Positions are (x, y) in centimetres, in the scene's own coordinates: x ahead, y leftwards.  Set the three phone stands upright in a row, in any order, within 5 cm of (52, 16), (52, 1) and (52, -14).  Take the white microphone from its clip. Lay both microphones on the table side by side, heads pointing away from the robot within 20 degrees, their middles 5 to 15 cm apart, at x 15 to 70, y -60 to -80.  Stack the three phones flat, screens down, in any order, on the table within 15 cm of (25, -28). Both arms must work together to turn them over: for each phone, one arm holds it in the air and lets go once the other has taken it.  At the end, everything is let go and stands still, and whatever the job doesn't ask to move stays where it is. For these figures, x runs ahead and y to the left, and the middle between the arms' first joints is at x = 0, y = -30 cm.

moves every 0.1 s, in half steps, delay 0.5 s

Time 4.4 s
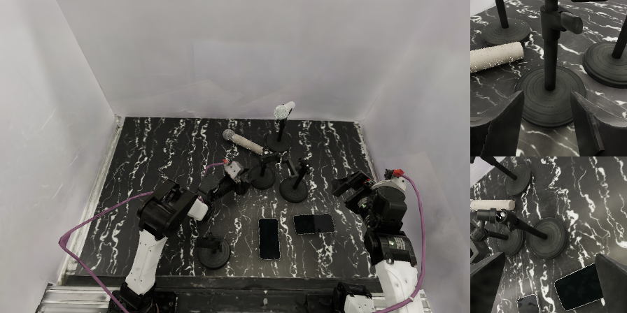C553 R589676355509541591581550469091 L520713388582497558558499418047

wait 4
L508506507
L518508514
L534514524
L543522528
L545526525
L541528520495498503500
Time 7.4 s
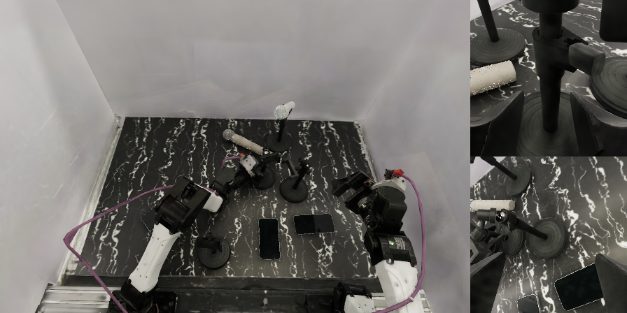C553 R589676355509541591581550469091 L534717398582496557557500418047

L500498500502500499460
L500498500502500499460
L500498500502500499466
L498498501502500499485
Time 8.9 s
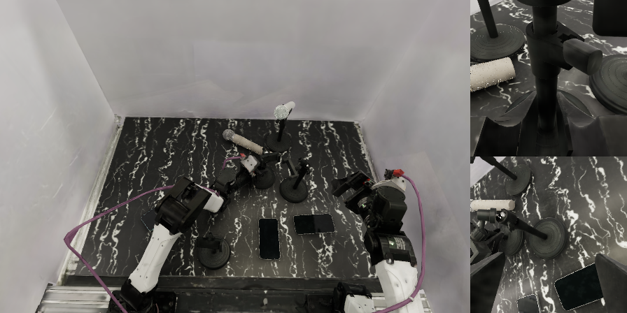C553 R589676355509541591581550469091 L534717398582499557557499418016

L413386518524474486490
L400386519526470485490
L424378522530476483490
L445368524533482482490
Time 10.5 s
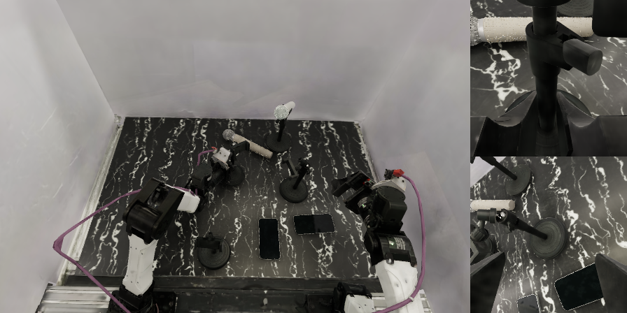C553 R589676355509541591581550469091 L502716401560515579580495440016

L427368520540480487490
L415368521541478489490
L429368519541482489490
L421366521539480490490
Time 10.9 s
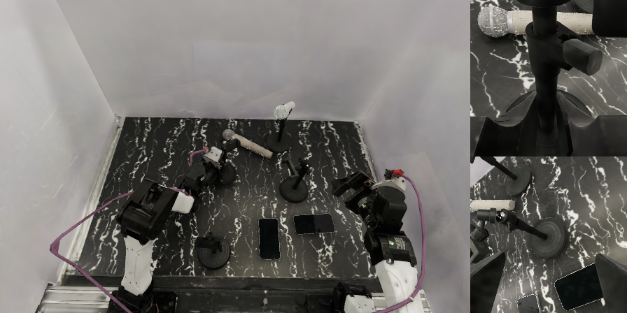C553 R589676355509541591581550469091 L493715403553515583585496447016

L448366516541486489490
L461370512540490491490
L449372514540488491490
L425376514539482492490
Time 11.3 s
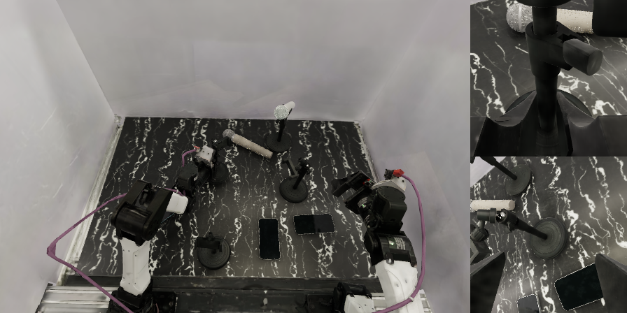C553 R589676355509541591581550469091 L484715404546515588589496454016

L400374518539476492490
L418372518539480494490
L443372515541486493490
L445376511540486496490
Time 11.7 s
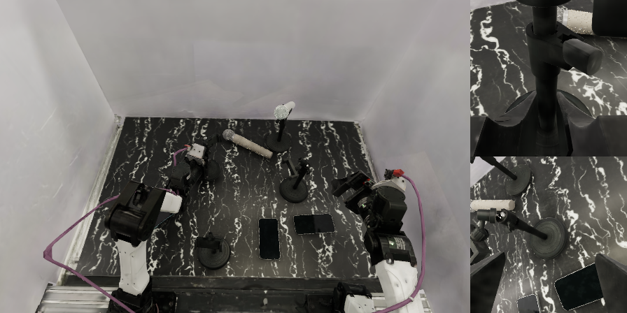C553 R589676355509541591581550469091 L476713406539514591592497461016

L429382510538484497490
L412382512538480497490
L422380513538482497490
L441378511540486496490
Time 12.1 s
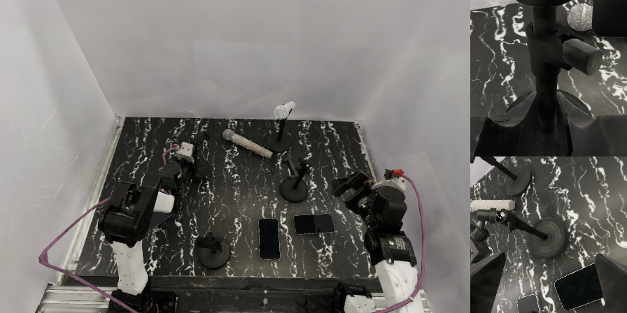C553 R589676355509541591581550469091 L464712407530514594596497471016

L444380507539486499490
L428384508539484499490
L411384510540480500490
L414382511540480500490
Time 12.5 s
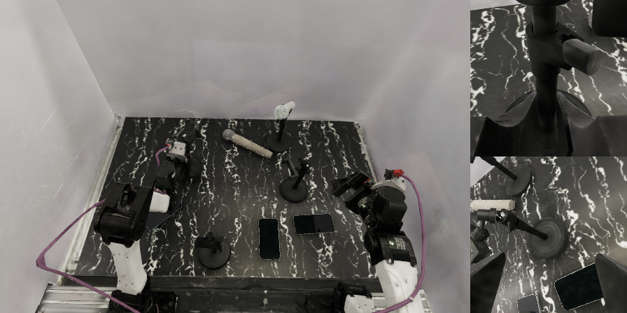C553 R589676355509541591581550469091 L456712408523514596597497477016

L411384510540480500490
L415388508539480503490
L409392509539480503490
L419394508538482504490
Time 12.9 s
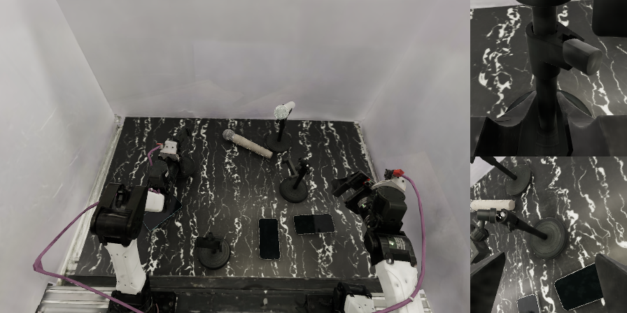C553 R589676355509541591581550469091 L447712409516515598599497485016

L415398508538480506490
L414402511537480507490
L406406512537478507490
L418408513537482507490
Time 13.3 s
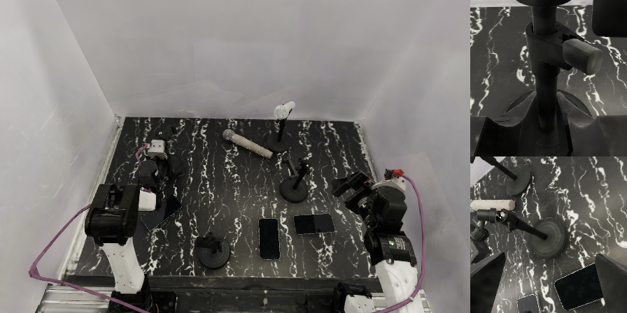C553 R589676355509541591581550469091 L434712410505514599600498496016

L412414516535480508490
L409416520535478508490
L400414522536476509490
L413406522537480511490
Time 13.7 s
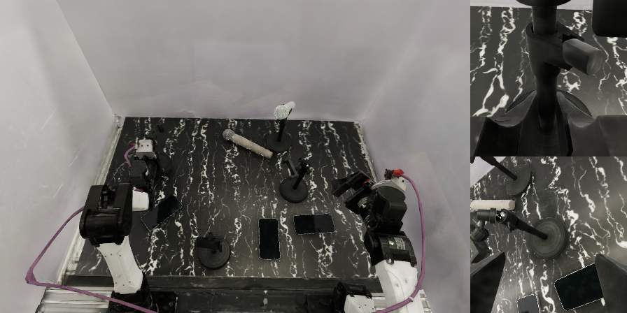C553 R589676355509541591581550469091 L422711410495513599600498505016

L424422522537482511490
L439436521537486511490
L447446524537488513490
L450450520535490512490
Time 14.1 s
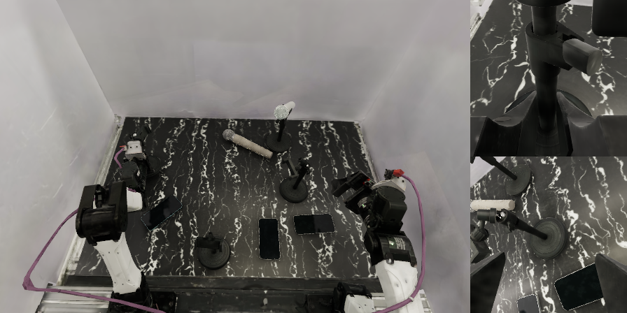C553 R589676355509541591581550469091 L411714409485514598599498515016

L460448513529492510490
L468458507524494508490
L476466505520494508490
L478472506517496507490
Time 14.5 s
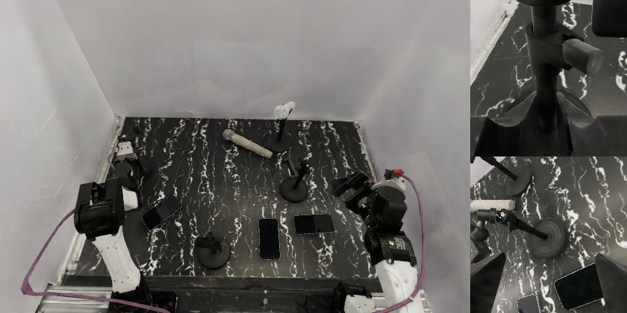C553 R589676355509541591581550469091 L401716410477511597597498524016

L479478503517496507490
L481482502514496506490
L480488501512496505490
L480492501509496505490
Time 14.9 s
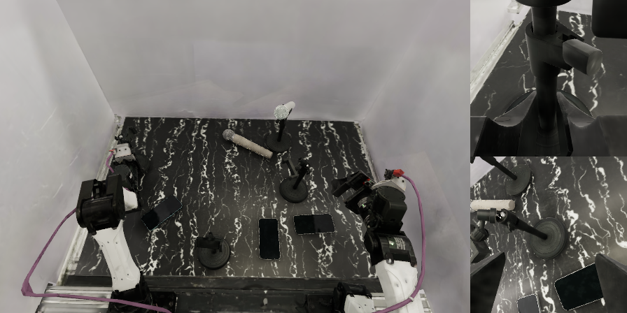C553 R589676355509541591581550469091 L398717412475505597597498526016

L482496500506496504490
L482496500505496502490
L483496497504496503490
L483496497
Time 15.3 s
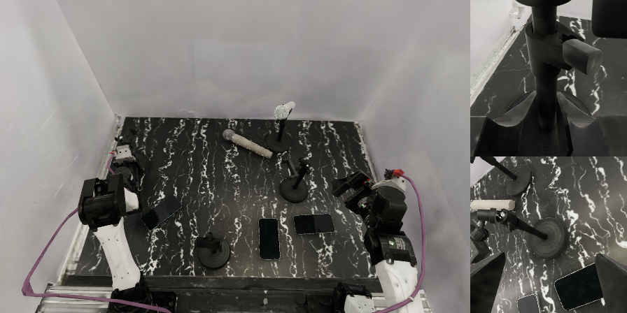C553 R589676355509541591581550469091 L397717412474500597597499526016

L483494497
L483494497
L483494497
L483494497
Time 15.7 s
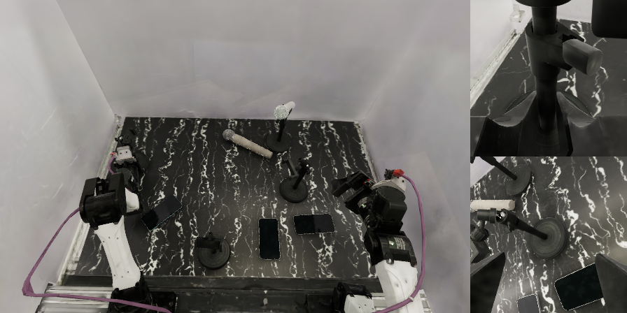C553 R589676355509541591581550469091 L397717413474498597597499526016

L486494498
L491496500
L498496501
L501496502
L503496501
L503496501
